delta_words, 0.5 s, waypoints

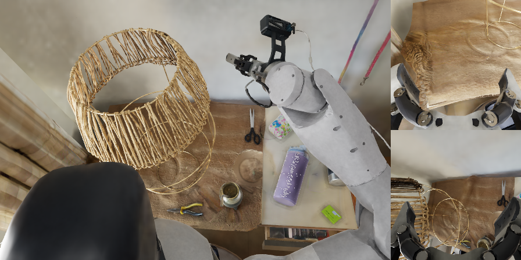R 62 567 529, -32 49 81, 86 51 4, 125. L -519 946 288, 33 28 90, 94 -4 -33, 126. Camera 1086, -12 86 50, 99 14 0

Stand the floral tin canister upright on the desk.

R right 88 down 170 away 35 tipnear 17 cw 15 tipright 1 open 1
